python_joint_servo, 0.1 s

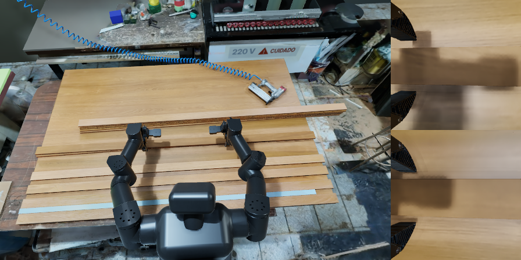R joints -60 -17 56 -36 33 14 68, 605 -249 26, 11 0 -99, 99 0 11, 77. L joints -66 24 -75 -35 -14 11 -63, 605 301 29, 11 0 -99, -99 0 -11, 78. Camera -108 -2 1424, 50 -3 -87, -6 -100 0
right.servo_j([-1.044, -0.290, 0.984, -0.630, 0.569, 0.238, 1.190])
right.gripper.move(0.077)
left.servo_j([-1.145, 0.410, -1.309, -0.609, -0.248, 0.188, -1.096])
left.gripper.move(0.078)

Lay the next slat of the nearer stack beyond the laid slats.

right.servo_j([-1.051, -0.292, 0.998, -0.631, 0.553, 0.242, 1.186])
right.gripper.move(0.078)
left.servo_j([-1.145, 0.411, -1.310, -0.612, -0.248, 0.189, -1.097])
